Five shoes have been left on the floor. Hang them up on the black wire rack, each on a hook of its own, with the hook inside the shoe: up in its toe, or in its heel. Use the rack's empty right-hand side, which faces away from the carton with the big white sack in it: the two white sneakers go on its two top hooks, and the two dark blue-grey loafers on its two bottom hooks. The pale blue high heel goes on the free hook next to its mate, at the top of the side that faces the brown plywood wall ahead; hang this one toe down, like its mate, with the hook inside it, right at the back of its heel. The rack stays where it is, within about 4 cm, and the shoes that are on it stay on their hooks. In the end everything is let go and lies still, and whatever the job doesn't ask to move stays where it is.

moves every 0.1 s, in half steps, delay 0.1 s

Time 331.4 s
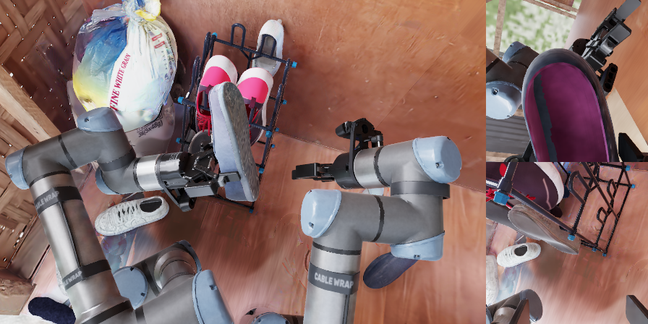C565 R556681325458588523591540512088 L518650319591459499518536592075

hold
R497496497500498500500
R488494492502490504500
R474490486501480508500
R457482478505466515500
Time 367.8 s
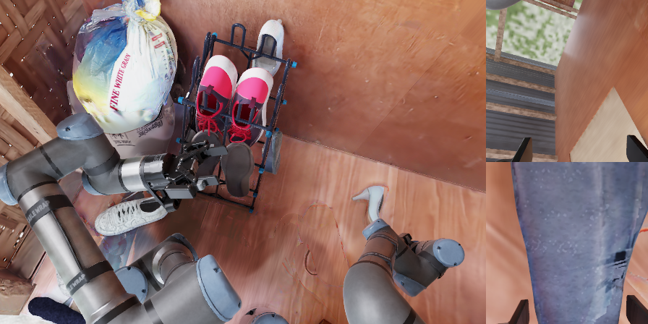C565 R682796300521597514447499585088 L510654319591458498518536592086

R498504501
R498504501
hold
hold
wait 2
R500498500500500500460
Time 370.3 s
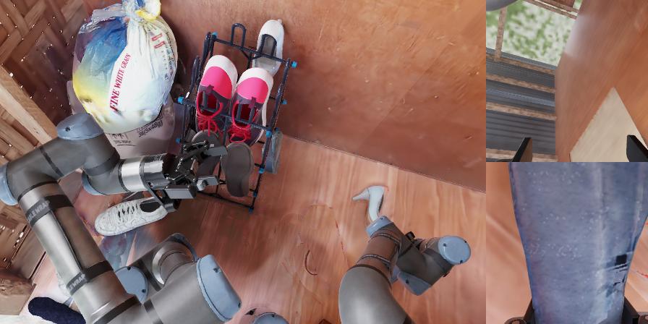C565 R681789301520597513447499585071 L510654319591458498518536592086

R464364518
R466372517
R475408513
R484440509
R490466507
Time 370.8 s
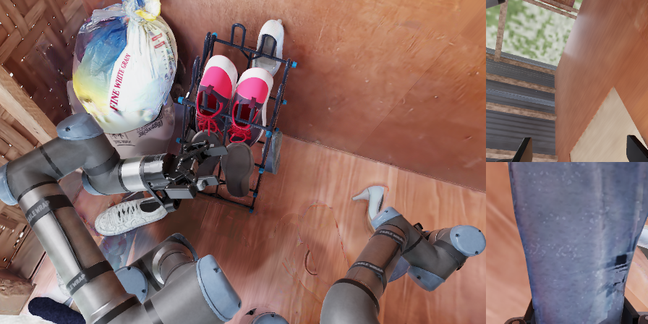C565 R677770303520597513447499585071 L510654319591458498518536592086

R495484502
R496492502
hold
hold
hold
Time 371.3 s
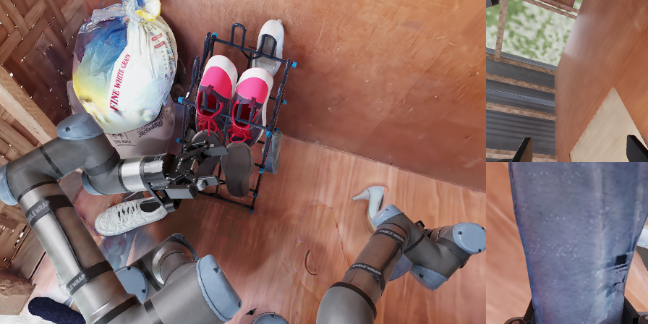C565 R676766304520597513447499585071 L510654319591458498518536592086

hold
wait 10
R497500503
R489498514501504502490
R476494530502508505490
R461492550502514510490
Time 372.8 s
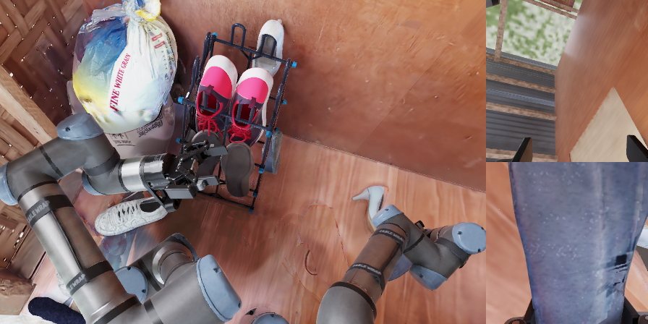C565 R675767304520597513448499585071 L510654319591458498518536592086

R443486572502518514490
R427478590501524517490
R406474604501530522490
R389470614499534522490
R372466619498538525490
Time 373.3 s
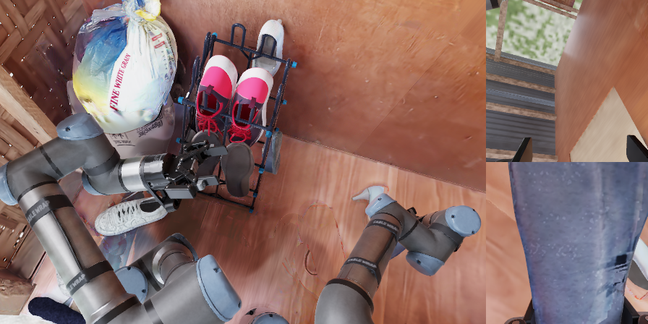C565 R666765315513598512457495590071 L510654319591458498518536592086

R356462622494542527490
R341458620492546526490
R330454614487548525490
R320450608485550524490
R314448597481550522490
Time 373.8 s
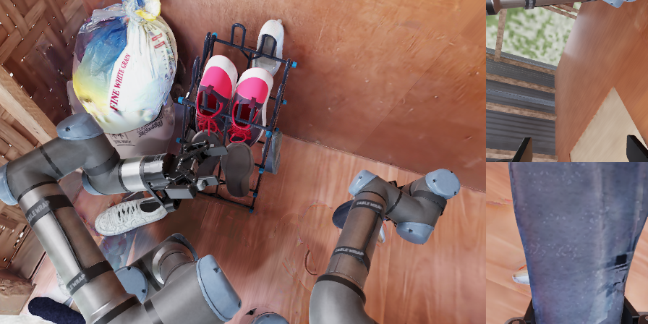C565 R645760332502600507480494598071 L510654319591458498518536592086

R310446586479550521490
R312446574477550517490
R317446561475548513490
R324446547476546511490
R336448535475544507490
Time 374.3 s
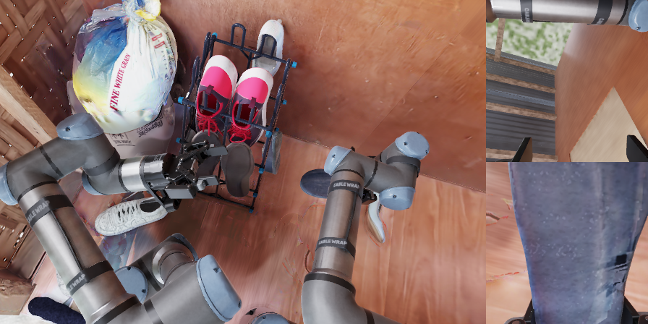C565 R617753345492600496506504600071 L510654319591458498518536592086

R349450526477540504490
R366454519479536503490
R387458512480530500490
R408466506485524500490
R434474504489516500490
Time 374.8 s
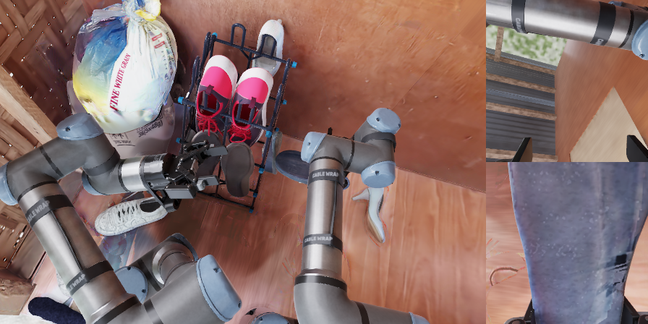C565 R595747349488598486526516595071 L510654319591458498518536592086

R457482502493510499490
R475486503497506499490
R486490502
R492492501
R496494502
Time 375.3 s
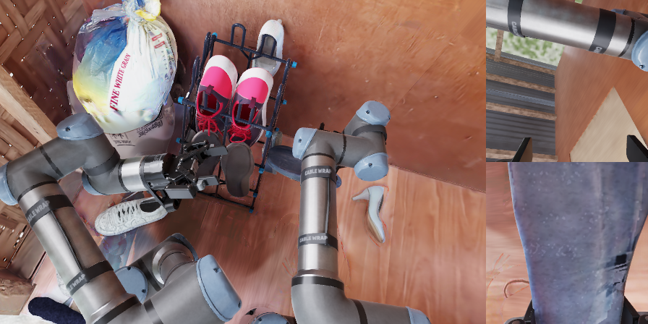C565 R589745349487598483531520593071 L510654319591458498518536592086

R498494501
R498496501
hold
hold
hold
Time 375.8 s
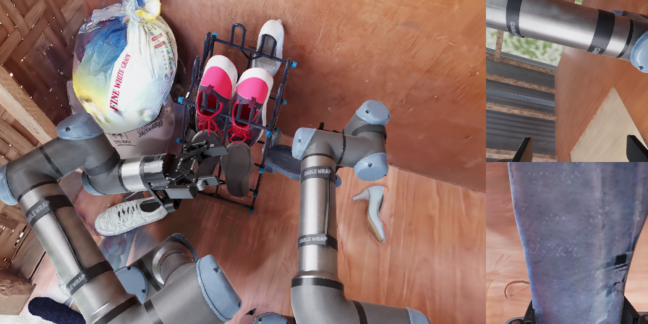C565 R588744349487598484531520593071 L510654319591458498518536592086

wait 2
R490498502
R477494504501500497490
R469492505502500495490
R463490506504500494490
R459492506503500492490
R459492506503500492490
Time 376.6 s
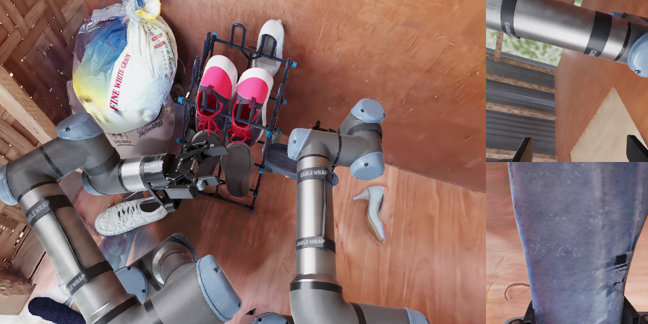C565 R585743350489598485532518593071 L510654319591458498518536592086

R457492506503500492490
R457492506503500492490
R459492506503500492490
R458492508504500494490
R457494511505502496490
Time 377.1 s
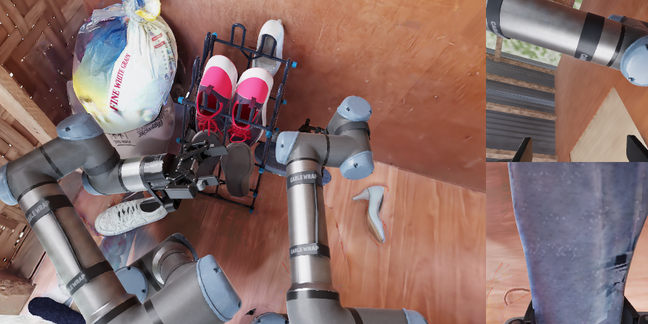C565 R579741351493599486532515593071 L510654319591458498518536592086

R458494510505502498490
R457496513507502501490
R456496515508502503490
R459498516507502506490
R457498517508502507490
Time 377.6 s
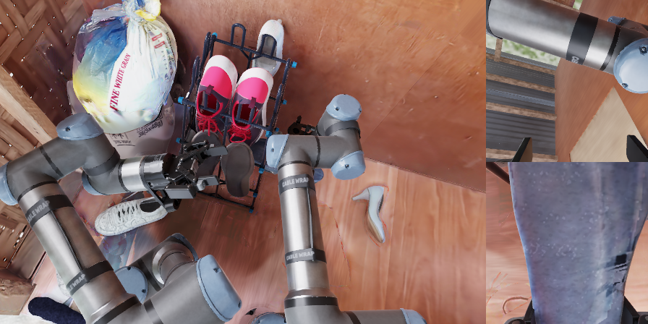C565 R572740353493599490533512594071 L510654319591458498518536592086

R458500519509502509490
R458500519509502509490
R458500519509502509490
R456502520511502510490
R458502519511502510490
